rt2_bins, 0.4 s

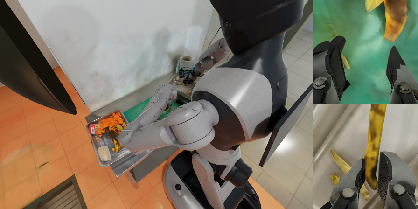R 402 -236 79, 30 30 -90, 79 -61 6, 14. L 340 47 63, 27 -13 -95, -67 -73 -9, 40. Camera -110 461 859, 49 -39 -78, -62 -79 0

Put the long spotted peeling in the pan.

0 128 126 105 128 128 123 238 125 111 123 130 131 115 171
